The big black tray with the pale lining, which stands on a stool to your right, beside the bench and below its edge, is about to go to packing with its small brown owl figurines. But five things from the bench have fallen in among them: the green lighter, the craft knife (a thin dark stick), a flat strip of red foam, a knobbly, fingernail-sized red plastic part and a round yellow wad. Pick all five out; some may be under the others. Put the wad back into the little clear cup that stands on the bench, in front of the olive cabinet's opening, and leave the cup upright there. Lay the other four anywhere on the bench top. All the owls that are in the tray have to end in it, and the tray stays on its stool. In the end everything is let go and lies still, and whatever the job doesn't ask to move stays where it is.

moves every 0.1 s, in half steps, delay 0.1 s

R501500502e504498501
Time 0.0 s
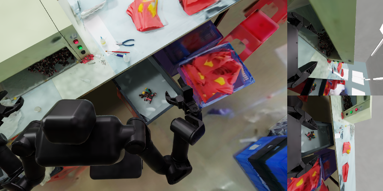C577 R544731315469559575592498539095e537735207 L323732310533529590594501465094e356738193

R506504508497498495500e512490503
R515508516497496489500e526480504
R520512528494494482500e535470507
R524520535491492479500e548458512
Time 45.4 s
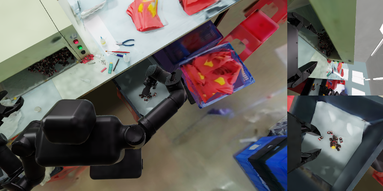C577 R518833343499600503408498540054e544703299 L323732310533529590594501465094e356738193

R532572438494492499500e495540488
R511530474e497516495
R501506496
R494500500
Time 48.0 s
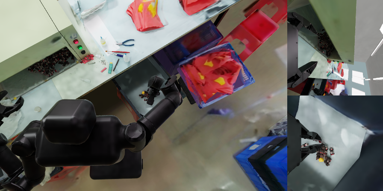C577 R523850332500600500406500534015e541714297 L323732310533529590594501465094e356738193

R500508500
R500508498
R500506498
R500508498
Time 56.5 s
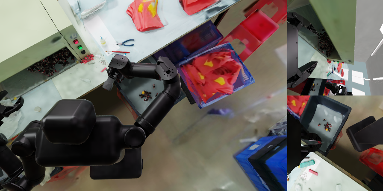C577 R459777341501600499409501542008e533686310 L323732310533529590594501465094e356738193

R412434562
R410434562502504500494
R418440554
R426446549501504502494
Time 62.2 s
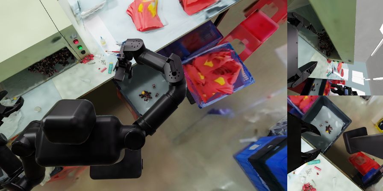C577 R471768342491598485404495526054e539678306 L323732310533529590594501465094e356738193

R520684468489512493500e445542538
R539684467496510493500e444544535
R557676469501508490500e443544531
R573662473505502489500e442546527
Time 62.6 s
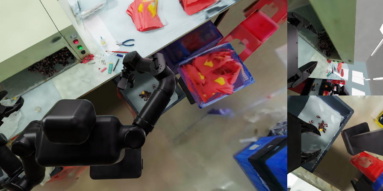C577 R476809336492598481406499535054e526687313 L323732310533529590594501465094e356738193

R581644481509496490500e443546521
R588626487511492488500e447546515
R583604496513488491500e448542512
R576584503514484493500e452538509
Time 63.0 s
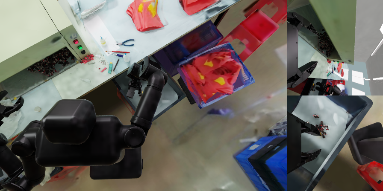C577 R489832335497599488405501532054e516694317 L323732310533529590594501465094e356738193

R567564511514482495500e457532506
R555548512511482497500e464528503
R542534515511484499500e471522501
R528524511507486498500e479516501
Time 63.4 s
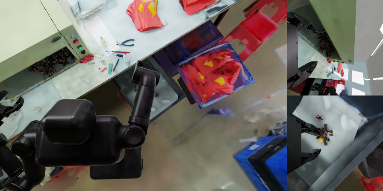C577 R500844337499600498402500521054e508700318 L323732310533529590594501465094e356738193

R517514504502492499500e487510501
R506506501e494504500
hold
hold
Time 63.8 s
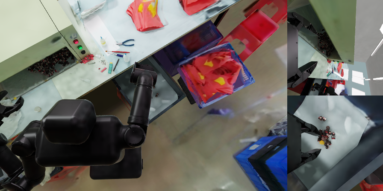C577 R503846338500600500401500516054e506702318 L323732310533529590594501465094e356738193

hold
hold
R498502500500498500486
R497504497500498500487
R497506497500496500489
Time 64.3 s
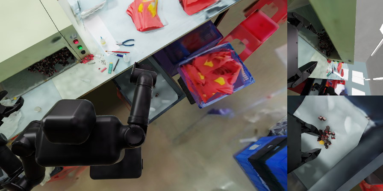C577 R503846338500600500401500515046e506703318 L323732310533529590594501465094e356738193

R497506497500496500495e531508493
R498504500e537508491
R498504500501500502486
R494506499500498500486
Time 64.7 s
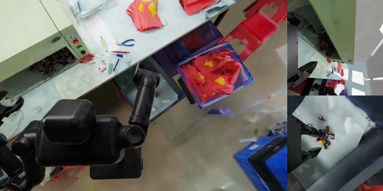C577 R503847338500600500401500513040e509704317 L323732310533529590594501465094e356738193

R499506498500498500489
R498506500500498500495e520510493
R498506500500496500500e523510491
R498504500
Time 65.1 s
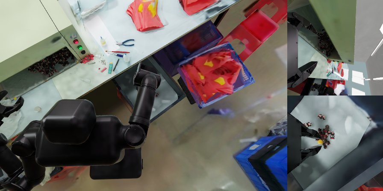C577 R502848337500600500401500511028e511706317 L323732310533529590594501465094e356738193

R498504500
R502504500
R502506499
R500506500e517510492
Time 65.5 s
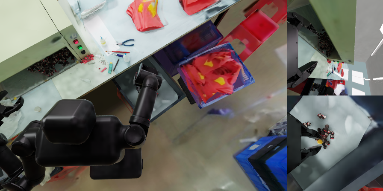C577 R502849337500600500401500510028e512707316 L323732310533529590594501465094e356738193

R500506500e518512492
R500506500
R500506500
R502506500
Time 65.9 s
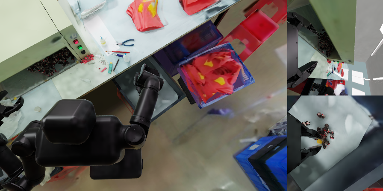C577 R502850337500600500401500510028e514709315 L323732310533529590594501465094e356738193

R502506500
R498506500
R496506499
R498506500e512510493
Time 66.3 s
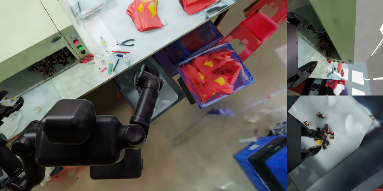C577 R502851338500600500401500511028e514710314 L323732310533529590594501465094e356738193

R500506498e514510493
R502506499
R502504499
R505506497
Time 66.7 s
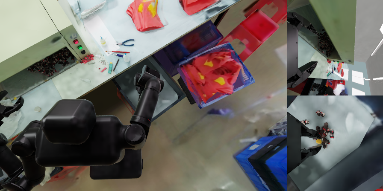C577 R502852338500600500401500510028e515711314 L323732310533529590594501465094e356738193

R502506499
R502508499
R500506498
R500504500
